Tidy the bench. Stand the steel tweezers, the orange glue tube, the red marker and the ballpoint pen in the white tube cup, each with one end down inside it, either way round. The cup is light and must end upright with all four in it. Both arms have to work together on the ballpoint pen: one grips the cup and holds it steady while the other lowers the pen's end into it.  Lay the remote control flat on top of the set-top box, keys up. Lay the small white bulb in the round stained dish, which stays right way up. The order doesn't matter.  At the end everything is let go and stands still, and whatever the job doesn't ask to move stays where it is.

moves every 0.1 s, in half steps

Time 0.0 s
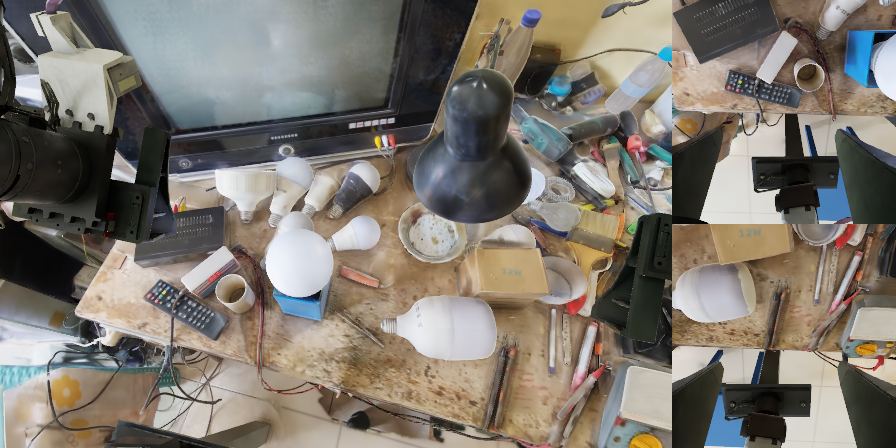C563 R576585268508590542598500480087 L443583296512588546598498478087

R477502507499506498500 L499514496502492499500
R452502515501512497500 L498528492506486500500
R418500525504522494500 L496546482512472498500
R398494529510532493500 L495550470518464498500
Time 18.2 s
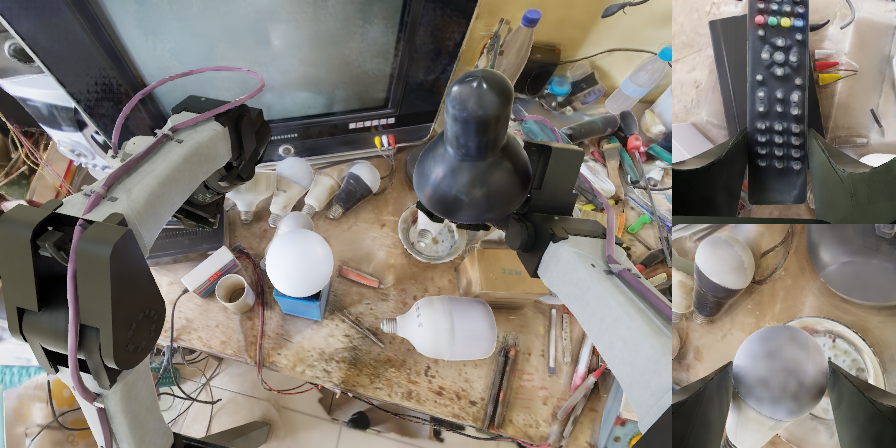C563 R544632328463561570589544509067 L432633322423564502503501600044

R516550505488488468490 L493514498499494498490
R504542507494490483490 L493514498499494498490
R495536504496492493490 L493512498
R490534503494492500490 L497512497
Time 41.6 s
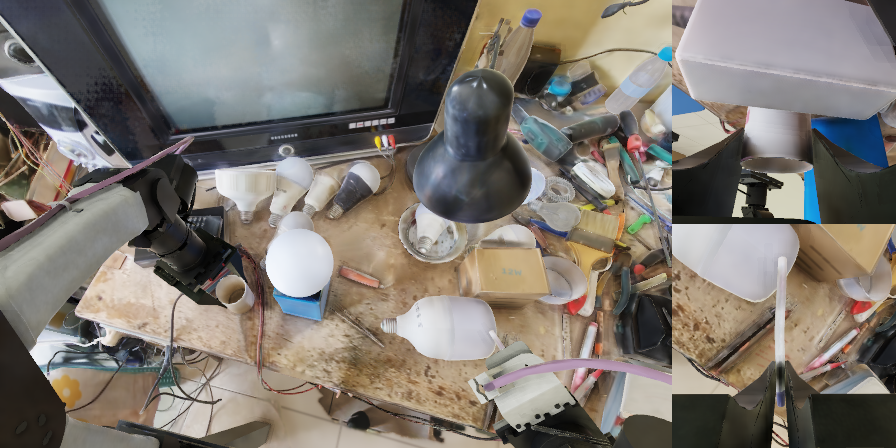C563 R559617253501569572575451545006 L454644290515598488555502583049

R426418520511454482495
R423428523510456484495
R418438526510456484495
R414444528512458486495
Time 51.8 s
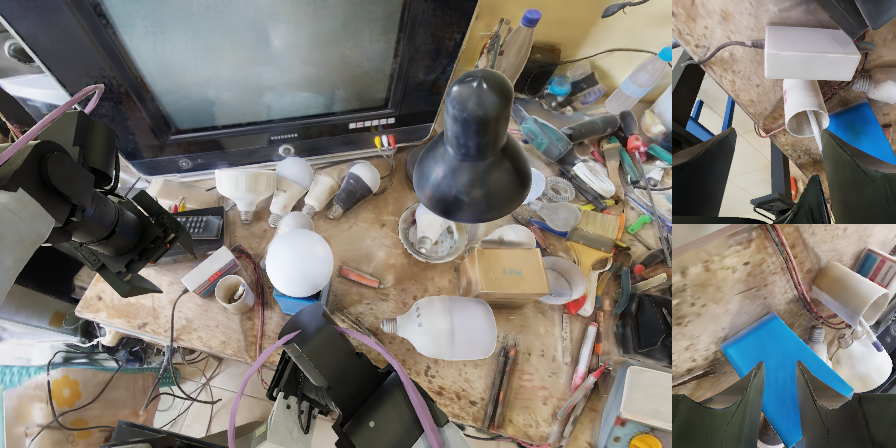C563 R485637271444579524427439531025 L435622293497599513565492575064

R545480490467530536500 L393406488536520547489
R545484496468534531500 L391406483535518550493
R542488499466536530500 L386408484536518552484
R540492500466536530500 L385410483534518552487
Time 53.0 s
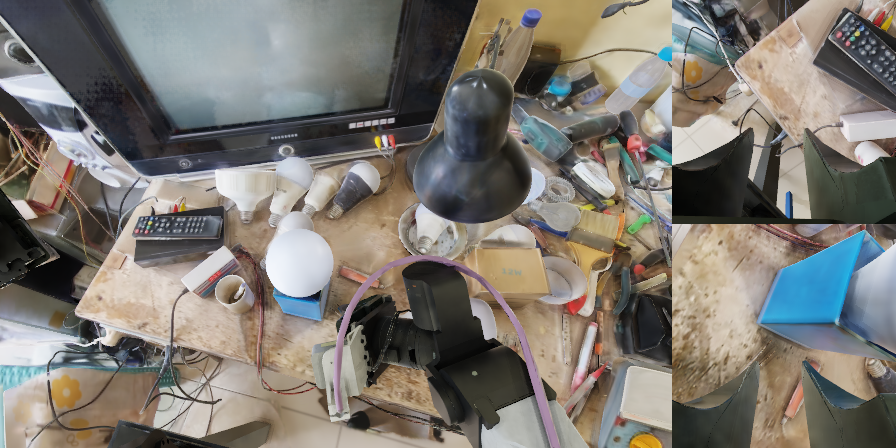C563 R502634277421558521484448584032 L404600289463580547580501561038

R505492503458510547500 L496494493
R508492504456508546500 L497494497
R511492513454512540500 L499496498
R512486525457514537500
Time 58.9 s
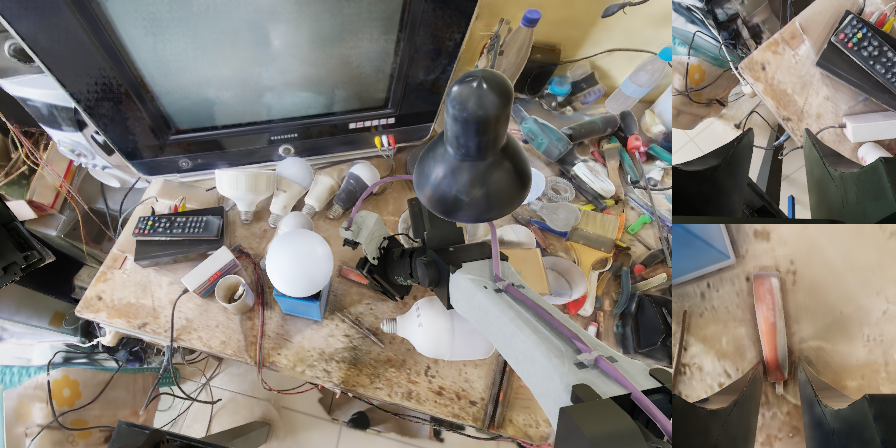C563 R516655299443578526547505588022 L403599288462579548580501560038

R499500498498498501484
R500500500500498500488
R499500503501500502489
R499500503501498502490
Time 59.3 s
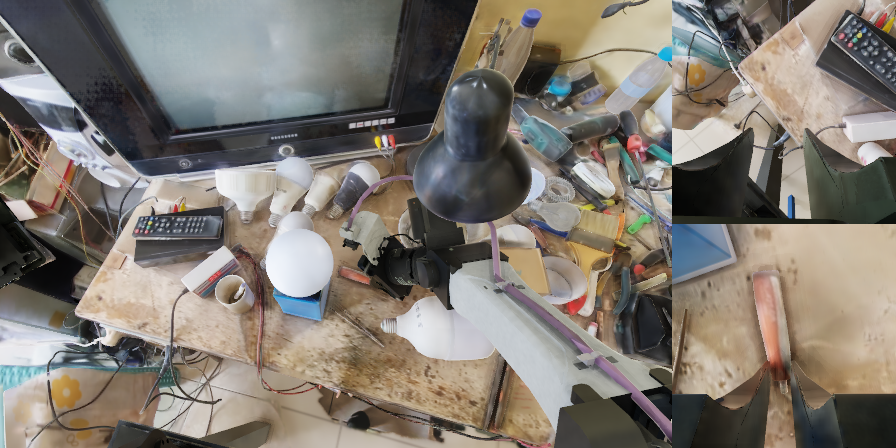C563 R516655299443578526547505588015 L403599288462579548580501560038

R500500500500500500494
R498500501500500500494
R499500503500500500494
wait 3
R499498503501500504490
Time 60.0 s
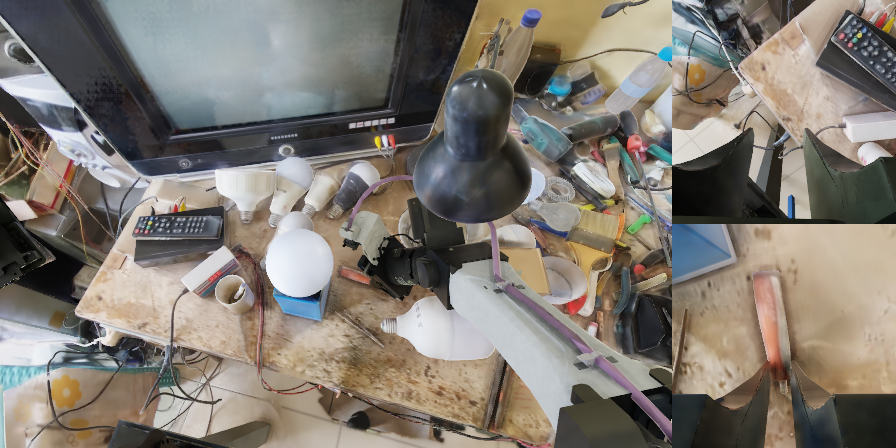C563 R516655299443578526547505588015 L403599288462579548580501560038

R499496503
R497492503503502510490
R497488503504502513490
R496480506508504518490
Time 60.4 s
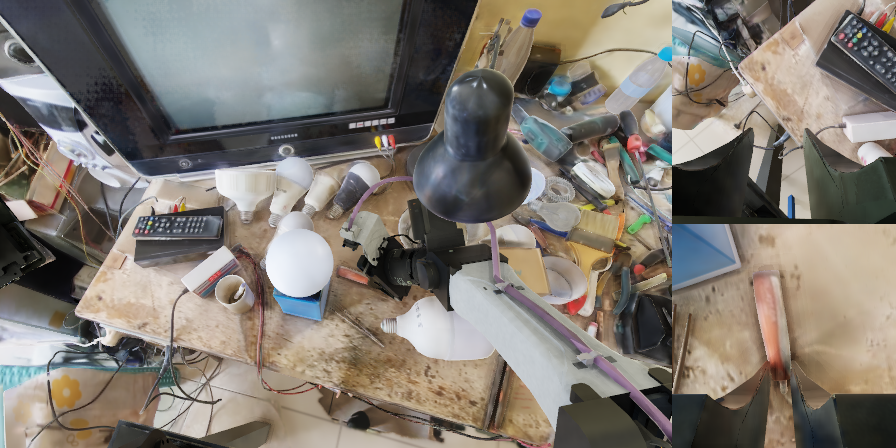C563 R515655299441577526546506588015 L403599288462579548580501560038

R496472506509506522490
R497446490512502530490
R495418478516496537490
R494396468524488543490
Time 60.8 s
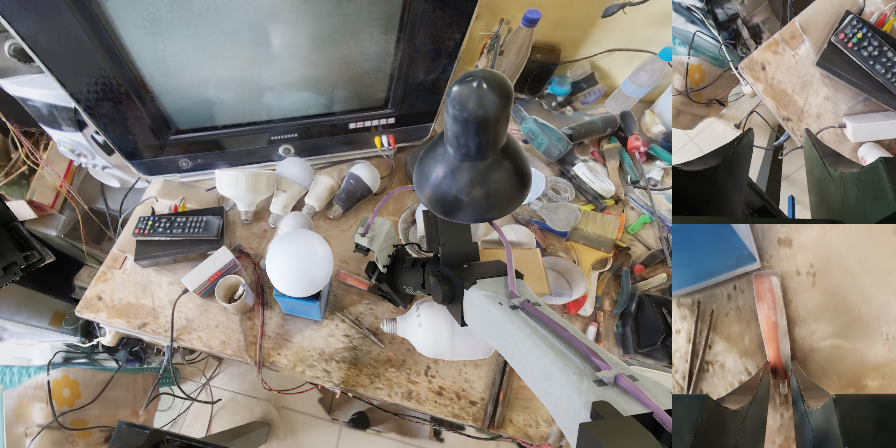C563 R515653296433569527546511588014 L403599288462579548580501560038

R491382467534482546490
R488384458540476546490
R486392450541472543490
R483400442546470538490
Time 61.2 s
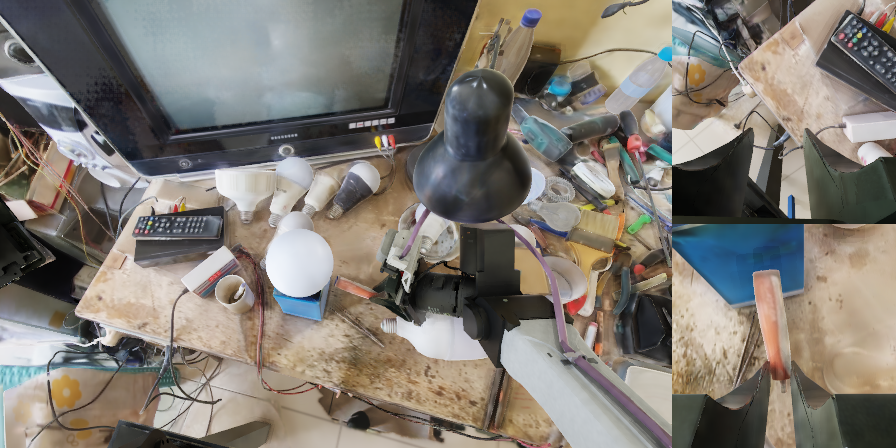C563 R514639287416547529536507593014 L403599288462579548580501560038

R480406439550468532490
R475420443552468519490
R473434450555468507490
R467454464554470493490
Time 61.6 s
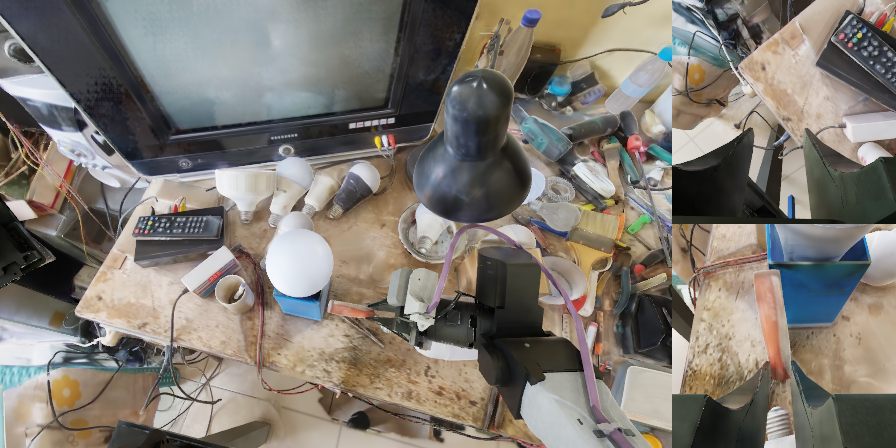C563 R510630278409534524522491597014 L403599288462579548580501560038

R462470472553472483490
R461482483550476473490
R468492493550482465490
R472496503551484463490
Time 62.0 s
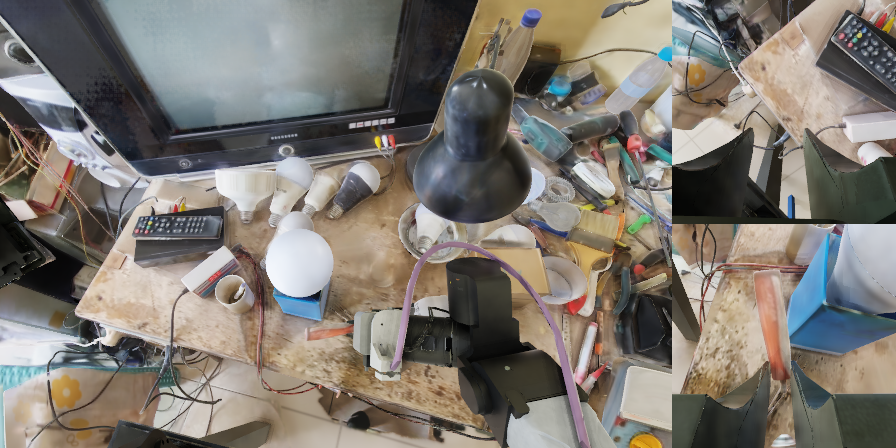C563 R503630272410541516504472596014 L403599288462579548580501560038

R474492511552484460490
R473486515553484462490
R471474520555482463490
R464458526559480468490
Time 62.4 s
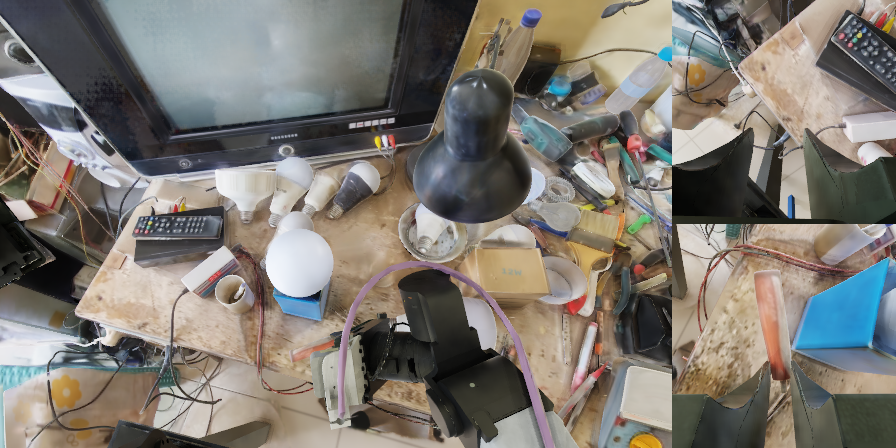C563 R497635268418556512484458589014 L403599288462579548580501560038

R458450526560478470490
R451444524558478473490
R445442524557476475490
R440438528555478476490
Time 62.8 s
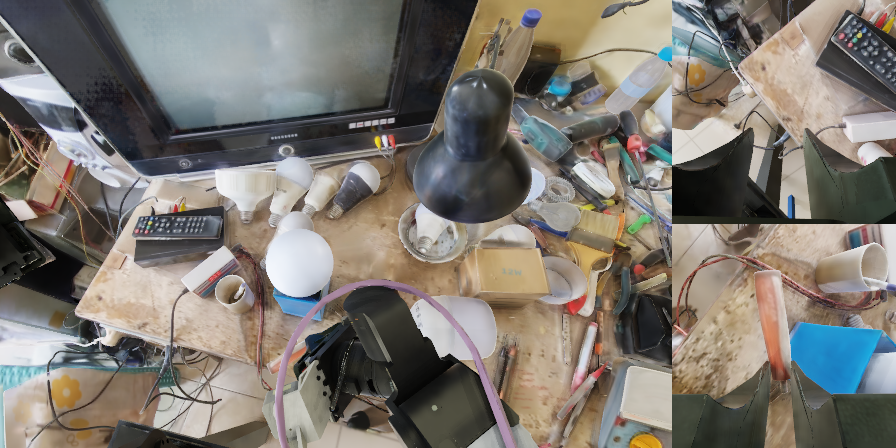C563 R488632266425565512463444574014 L403599288462579548580501560038

R435440534553480475490
R436446542549486469490
R437448552548490466490
R443446563547496462490
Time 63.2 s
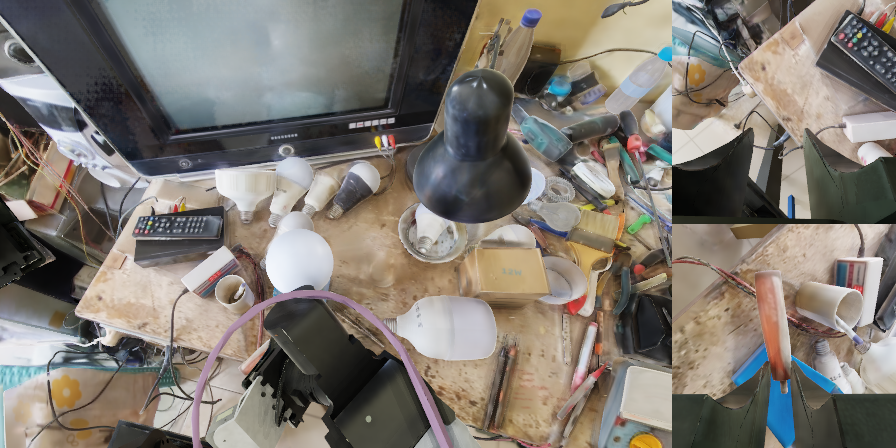C563 R476628268436576514444442559014 L403599288462579548580501560038

R449446569547500462490
R456446573544504461490
R461448576543506459490
R466446576543508459490
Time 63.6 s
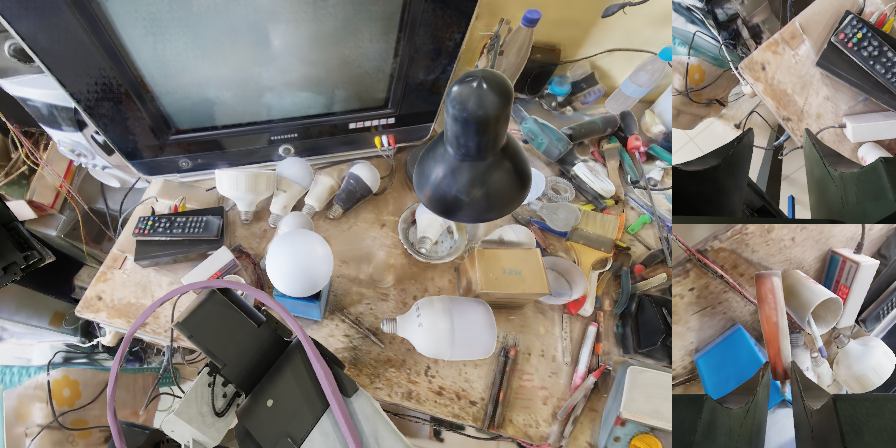C563 R469626274457587524429451550014 L403599288462579548580501560038

R470446575544508461490
R475446571544508461490
R476446569544506461490
R479446564544506461490
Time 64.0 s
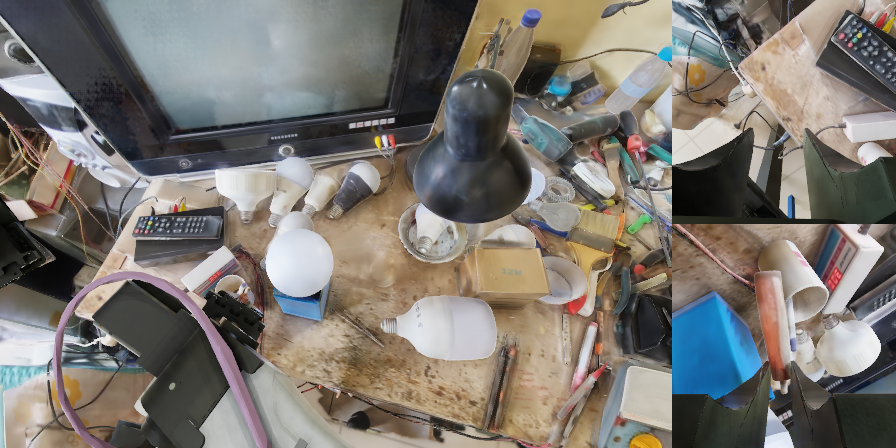C563 R464624281479591536418463544014 L403599288462579548580501560038

R480446561544506461490
R484446554543504463490
R484446549541502466490
R485446545540502468490
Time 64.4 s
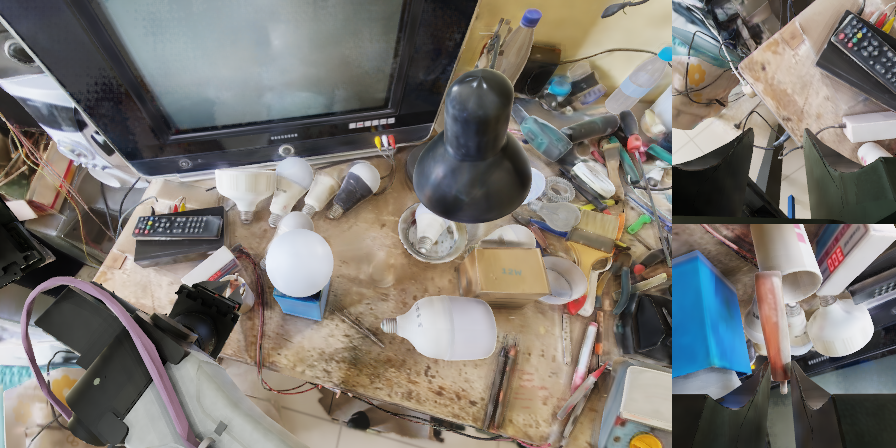C563 R462623285497589546412476541014 L403599288462579549580501560038

R484446543540502468490
R486448540540500468490
R484448537540500468490
R487452532539498471490
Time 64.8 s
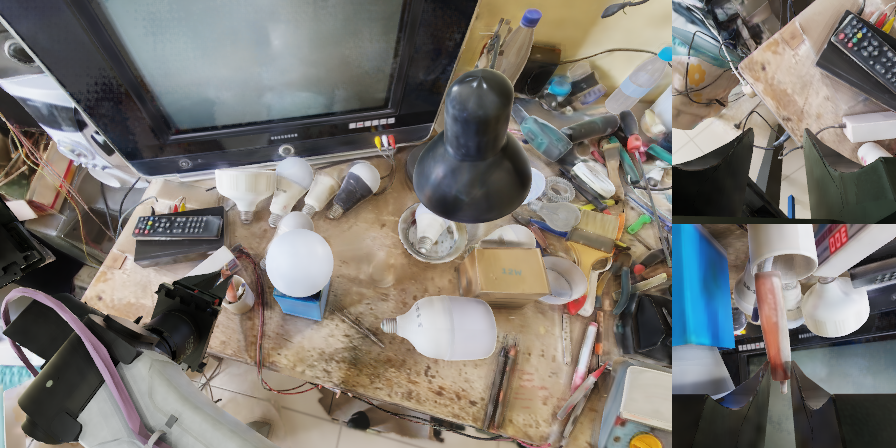C563 R459621289514580558408489537014 L403599288462579549580501560038

R486456530538498475490
R493458523531498484490
R496458520523500493490
R497458518518500496490
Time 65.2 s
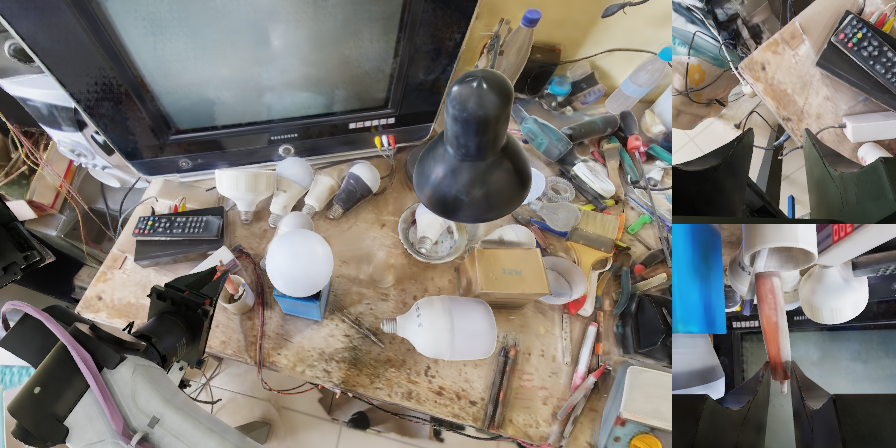C563 R458620290521573565407494536014 L403599288462579549580501560038

R497460516515500499490
R496468514513500500490
R496470514513500500490
R497476509511500501490
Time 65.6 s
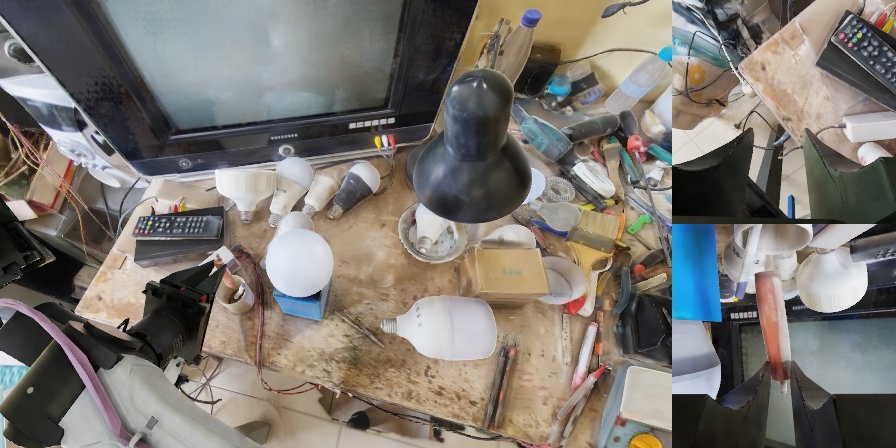C563 R458617291521571567407493536014 L403599288462579549580501560038

R498484507506500500490
R499492503
R498496501
hold
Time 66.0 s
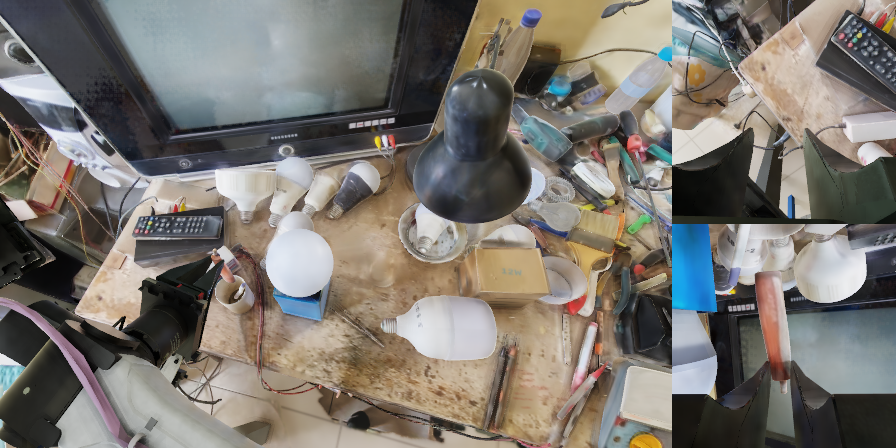C563 R458615292521569569407492536014 L403599288462579549580501560038

hold
hold
R496506499504490494490
R493510498511480490490
R498512492513476483490
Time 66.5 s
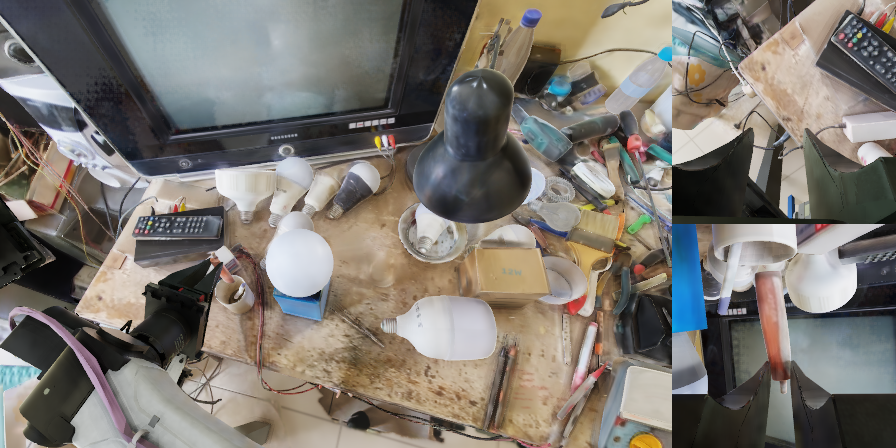C563 R456621293519566572405494531014 L403599288462579549580501560038

R505486488514474485490
R506466492514480491490
R510466493510486493490
R511486494507492496490
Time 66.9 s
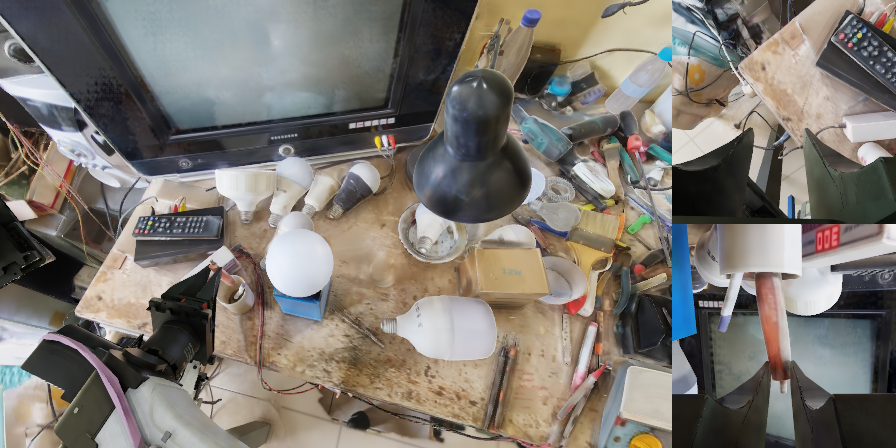C563 R455624292515562577402498521014 L403599288462579549580501560038

R511508496506494498490
R511516496
R513514496
R511498496
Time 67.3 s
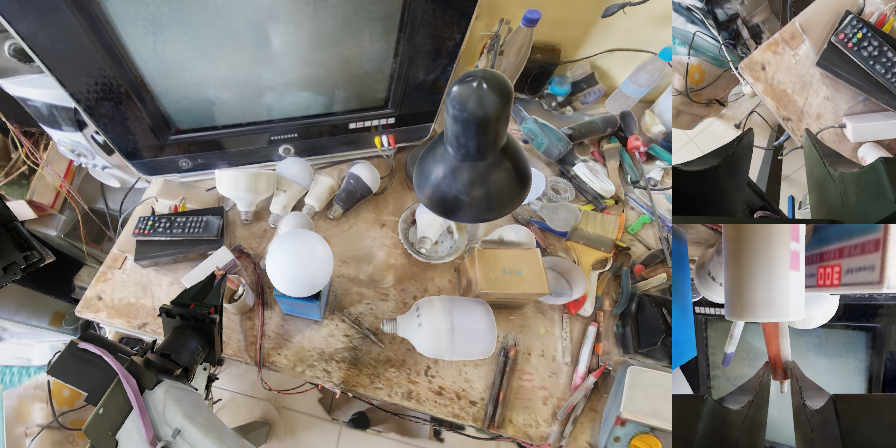C563 R455630292515561578402500519014 L403599288462579549580501560038

R510498497
R508500498
R510502497
R511506496
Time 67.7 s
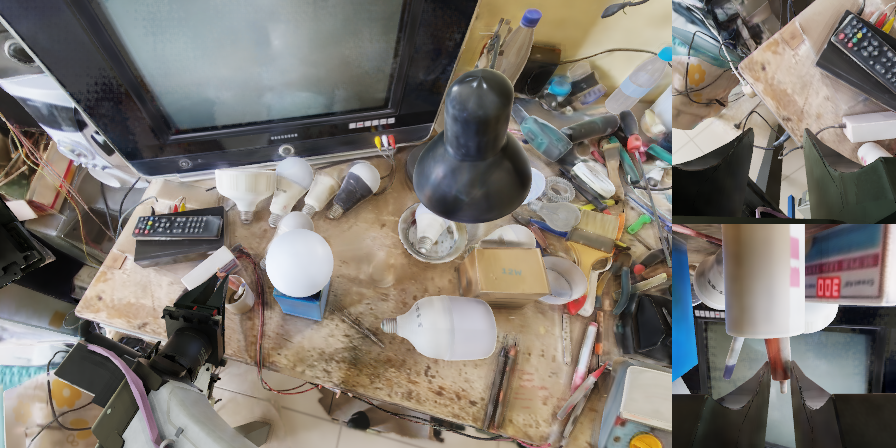C563 R455632292514560579402499518014 L403599288462579549580501560038

R510508497
R510508497
R510506497
R510508497
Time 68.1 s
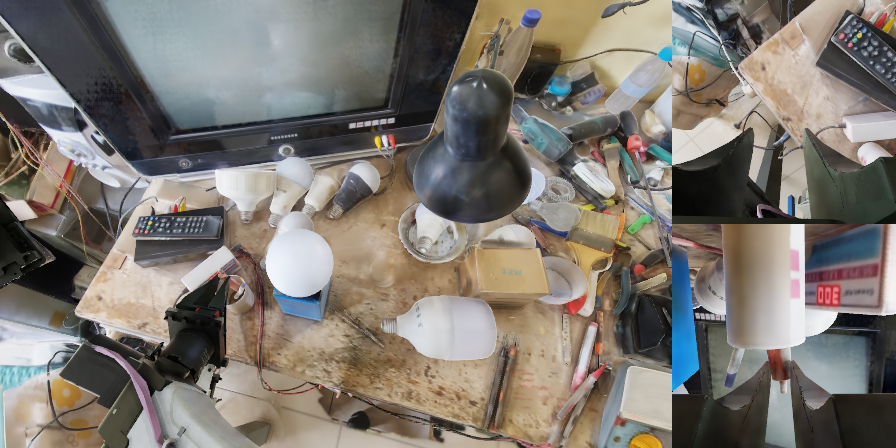C563 R455633292513560579402498518014 L403599288462579549580501560038

R510510497
R510508497
R510508497
R510506497
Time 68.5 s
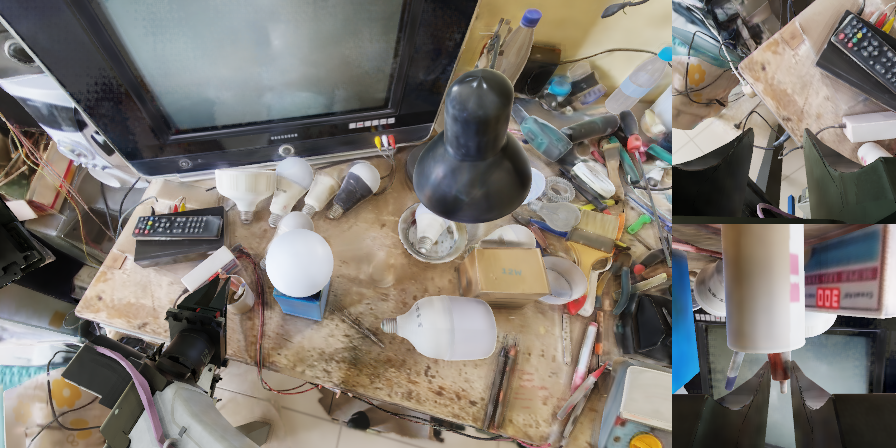C563 R455634292513560579402498518014 L403599288462579549580501560038

R510506497
R510506497
R510506497
R508502498
R504496499
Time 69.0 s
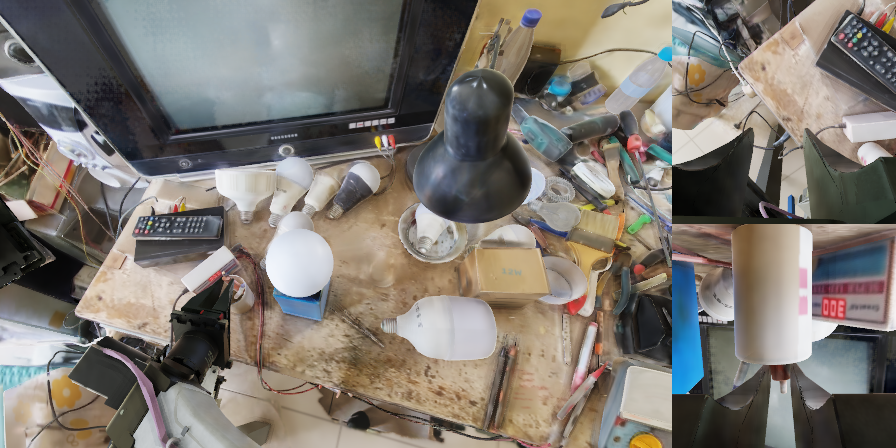C563 R456636292514560579402499518014 L403599288462579549580501560038

R502492499
R501490502
R501490502
R500490500
R500490500
R501488502501502502514
R500488500501502504509
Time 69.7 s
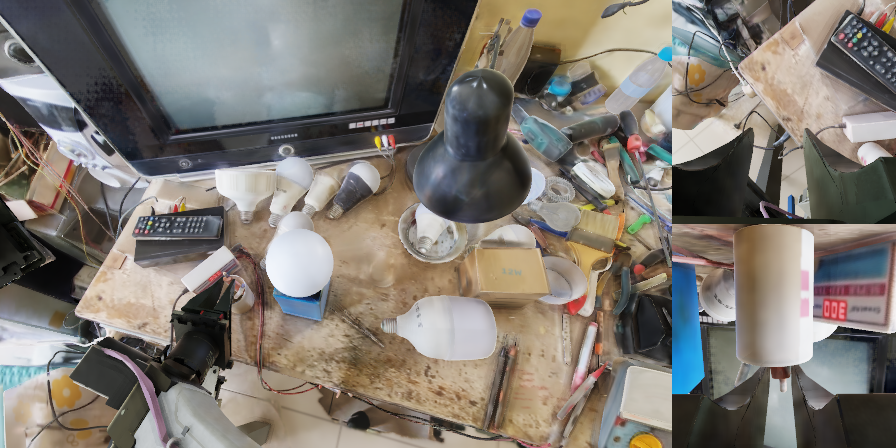C563 R456636292514560579402499518020 L403599288462579549580501560038

R500480500501502504506
R499474498
R504442492504502507500
R505412488509504514500
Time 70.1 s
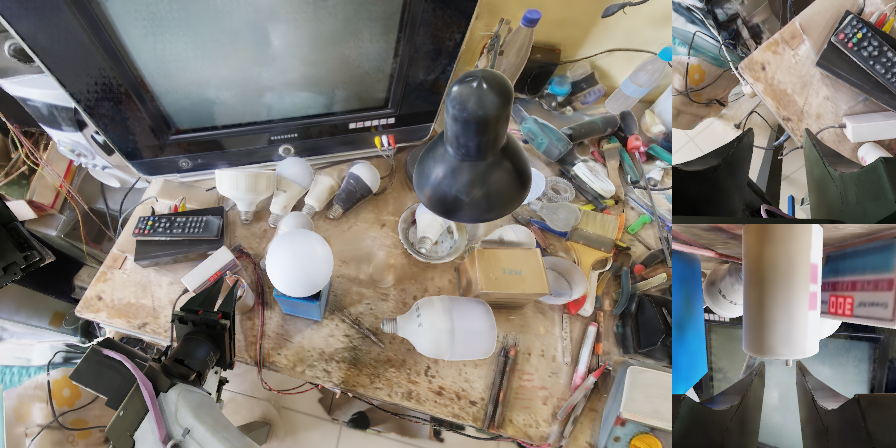C563 R458633291515560579402501519023 L403599288462579549580501560038

R518376484514508523500
R529358480520510529500
R551358481524516534500
R572370481523518532500
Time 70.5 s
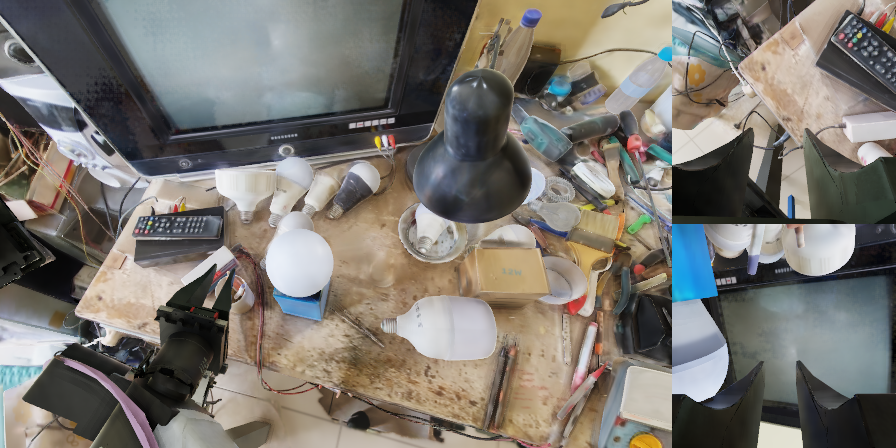C563 R463611288511553584404484522023 L403599288462579549580501560038

R589394484519522534500
R601408488517526534500
R616426496516530535500
R630440504514534537500
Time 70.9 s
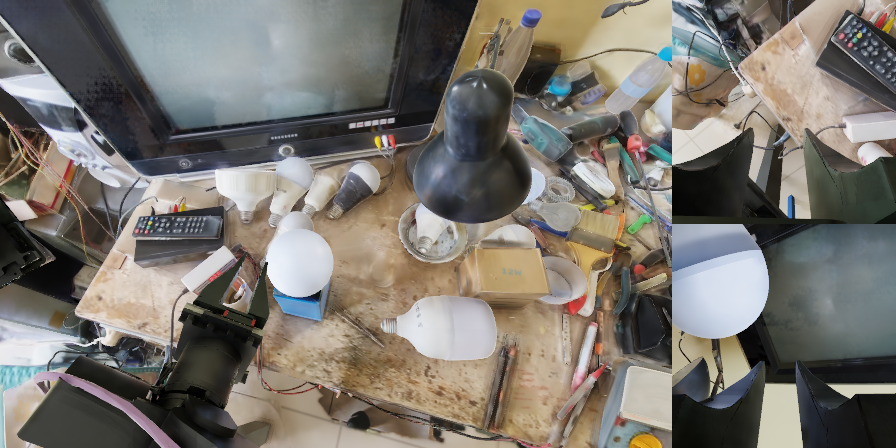C563 R479594286511547588411465530023 L403599288462579549580501560038

R640458509510538539500
R638472510509540539500
R637490508505540541500
R636506504502540539500
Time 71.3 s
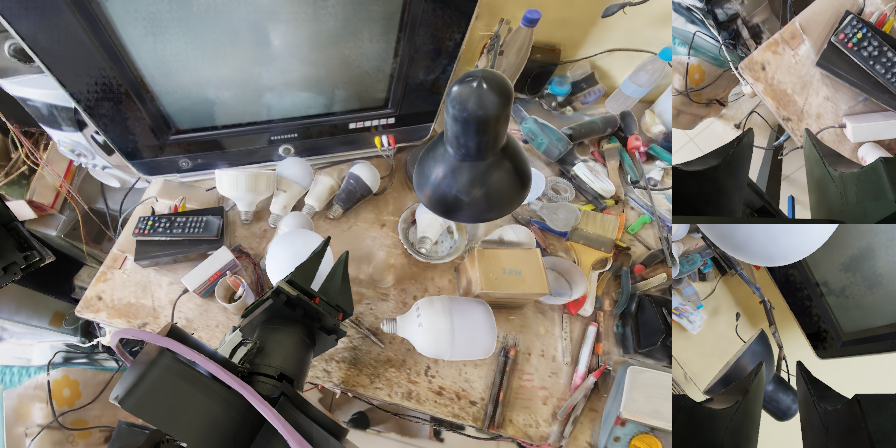C563 R502588287521544587427448544023 L403599288462579549580501560038

R631520502498540540500 L524510496503504501500
R623530498496540541500 L548520493506506504500
R614540495495540542500 L586534485510510505500
R609546492493540542500 L603542481511512509500
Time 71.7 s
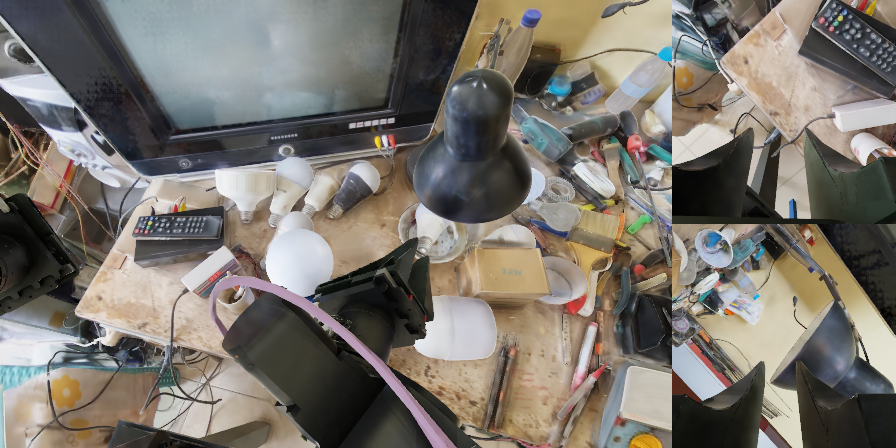C563 R525590287532549581449436558023 L414603287465576555584500554038

R603552488493540542500 L606548478513510508500
R598554483493540542500 L600552478514506510500
R589556477495540542500 L592552479515502508500
R584556475495540542500 L586548479517500507500
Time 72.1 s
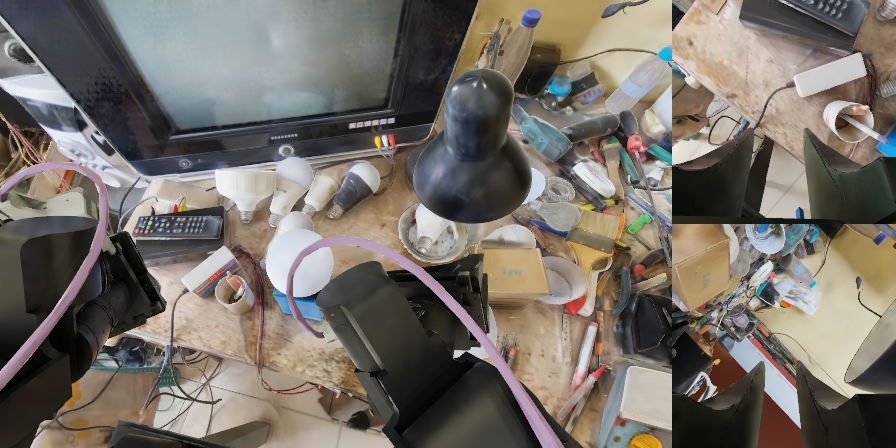C563 R541595284540555573472431567023 L433611283471572563591500541038

R577558473495542542500 L580542482521498506500
R573558472495542544500 L579540485523498505500
R567560472497542543500 L584538486527496506500
R562560470497542543500 L586538487529496505500
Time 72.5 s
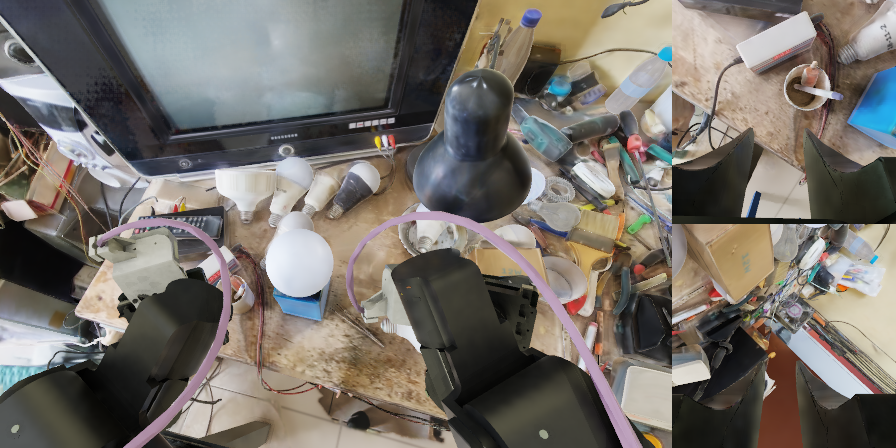C563 R557602279546564562504429570023 L453620278479565573596499529038

R555558469496542541500 L591536489531494505500
R551558471498542540500 L593540489531494505500
R546556473501542542507 L597540488535496503500
R542554474501544542507 L598540485537498503500
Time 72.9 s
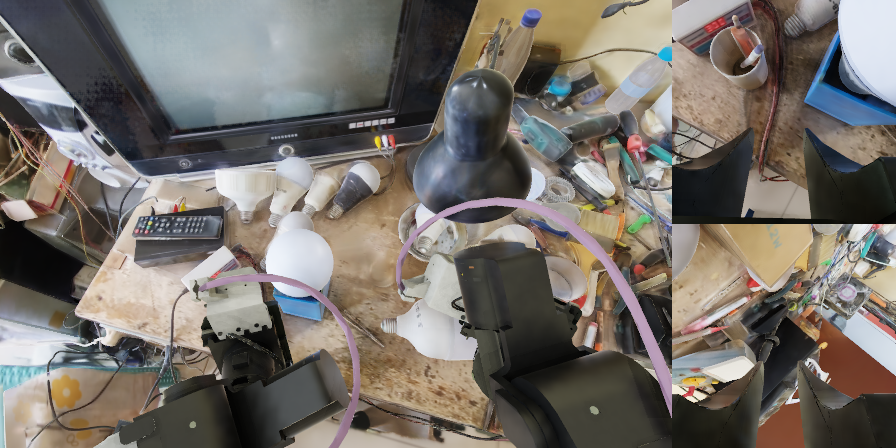C563 R568608275548571551532431566027 L472629274481557580598502522038

R537552479501544542505 L600538484540502500500
R535552484501544542500 L606536485541506495500
R533554491500544540500 L616532490539510491500
R530554496500544540500 L627528490539514490500
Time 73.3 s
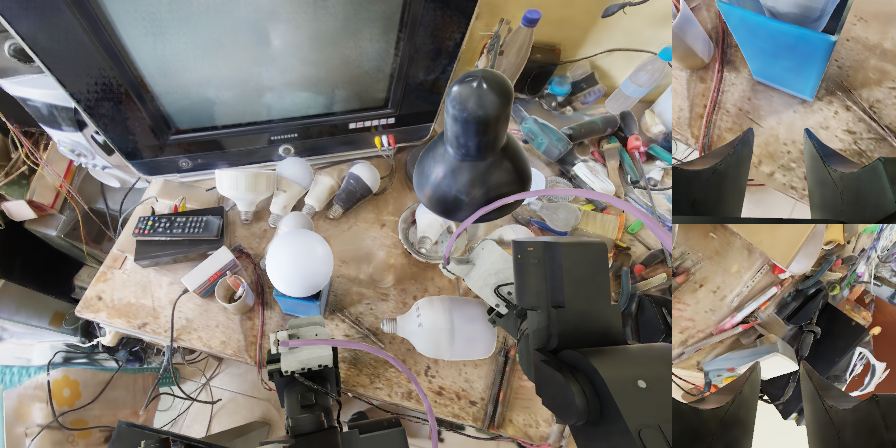C563 R577614271548578541557437554029 L488640270484545588599503516038

R529550505502544539500 L631526495537518492500
R529542512505546541500 L632526497537522497500
R530534520509546539500 L622520513534520502500
R529532524510546537500 L610518523531518511500
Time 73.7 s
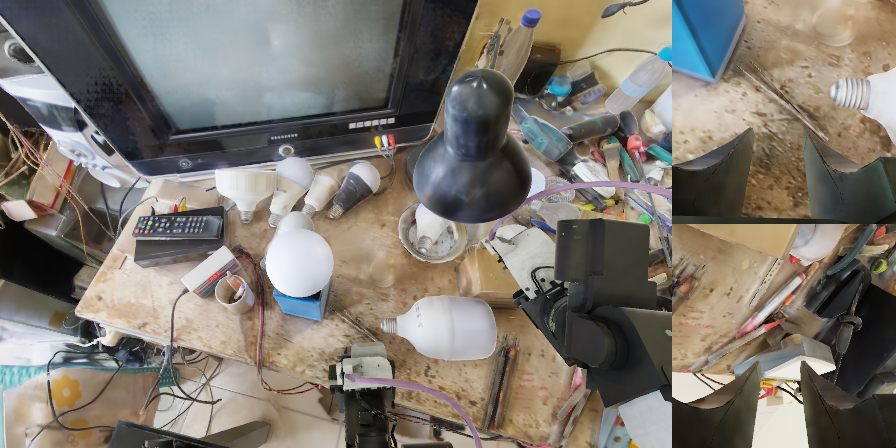C563 R584621271544585530576447537029 L511648270497533594599492506038

R529532526510548537500 L565504519525512517500
R530534528507548535500 L523494512518508524500
R531534526507550535500 L504488505514506518500
R531536524507550534500 L505488503511504513500
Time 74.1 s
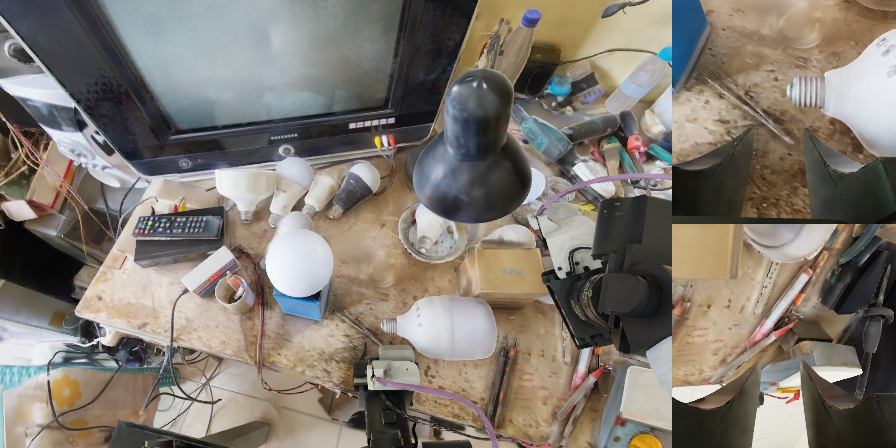C563 R591626272540589520589457515029 L516649271499528596600497502038

R528534520506552532500 L503492501510502511500
R528534520505552530500 L503492501509502508500
R525536519503554528500 L504494501508502506500
R526536515503556528500 L501496502504500505500
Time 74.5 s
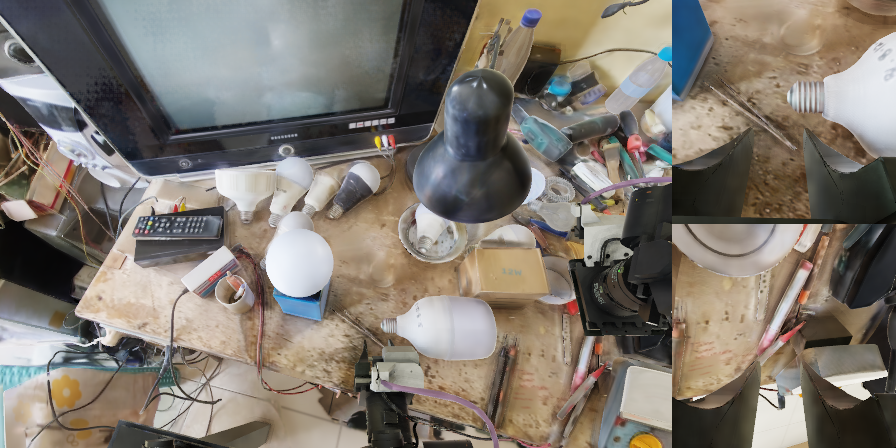C563 R597630273534594510594467492029 L516648272498525597600500502038

R523536513502556527500
R523536512502558525500 L504500499
R520536510501558523500
R520538508499558521500
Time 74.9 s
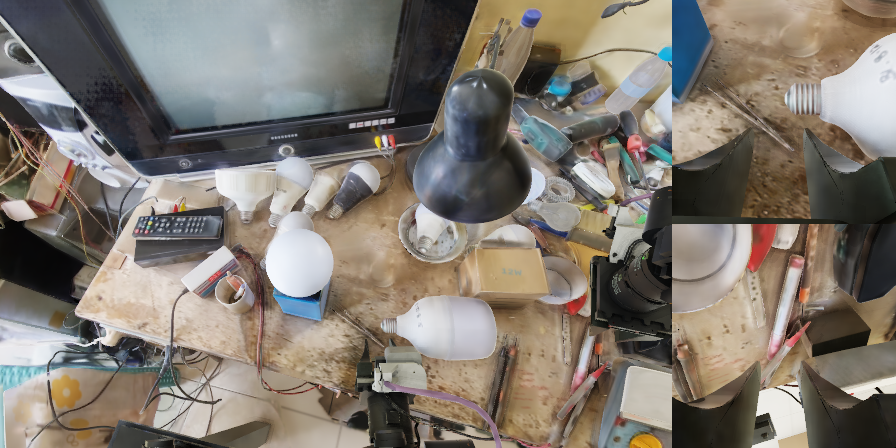C563 R602635272527596499591474468030 L516647272498524597600501502038

R518538505496560520500
R517540507495560518500
R516546505495558516500
R516548503494558514500
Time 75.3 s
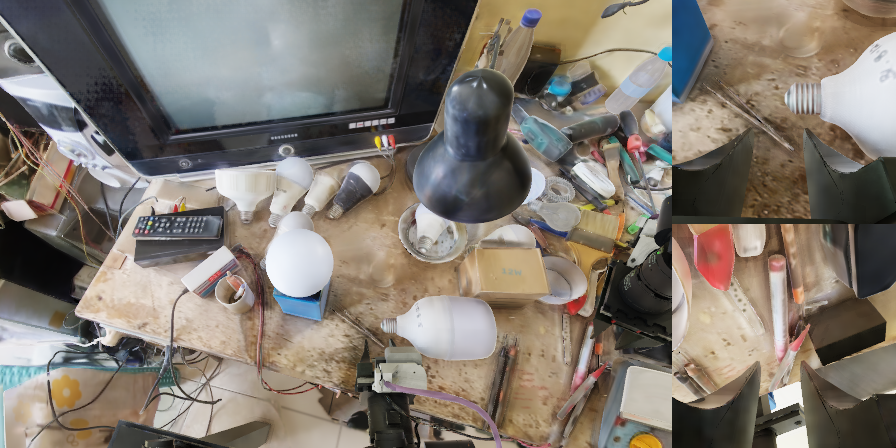C563 R606640271519597487581477446030 L516647272498524597600501502038

R511546501496550514500
R509540503497542511500
R502528508501528508500
R502518512502518508500
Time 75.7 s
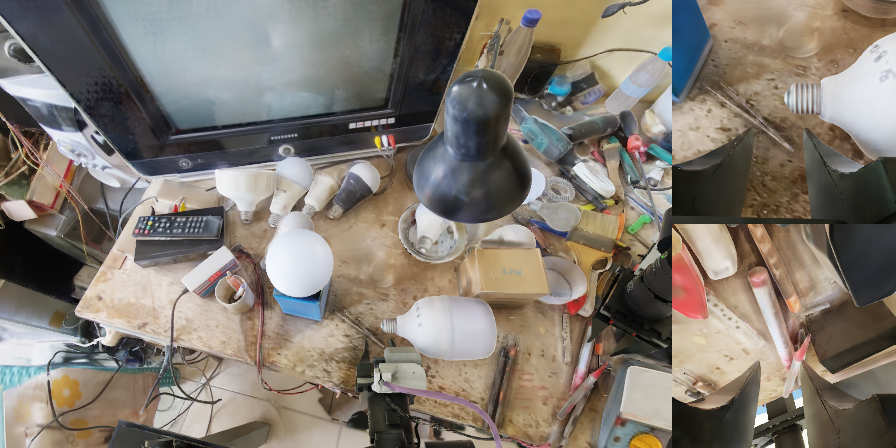C563 R607644269514597482572478434030 L516647272498524597600500502038

R497514511502512508500
R499512511502510508500
R499514511502510508500
R499512511502508508500
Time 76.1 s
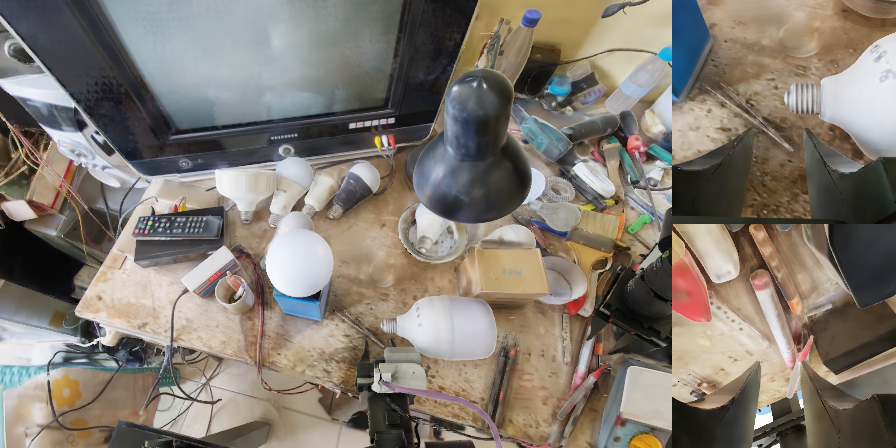C563 R607645270513598483570479432030 L516647272498524597600500502038

R498512507502508506500
R499508504501504504500
R499502503
hold
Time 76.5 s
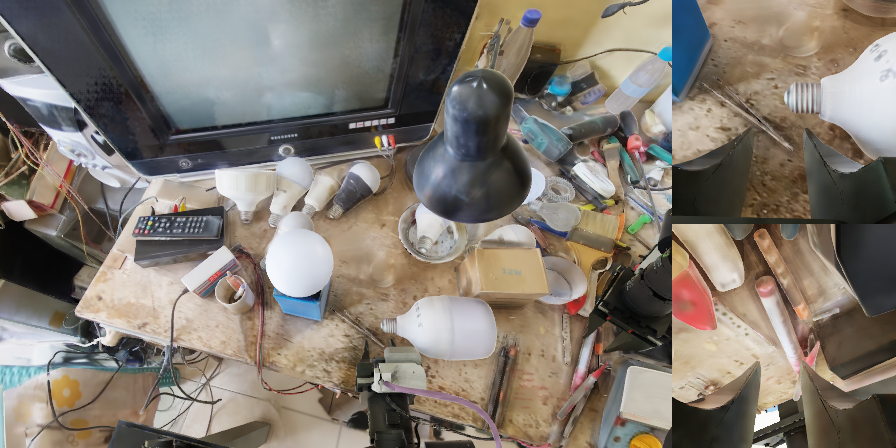C563 R607646271510598483569481430030 L516648272498525597600500502038

hold
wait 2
R504516494 L505514503
R507530489 L508526504
R506536486 L506528504
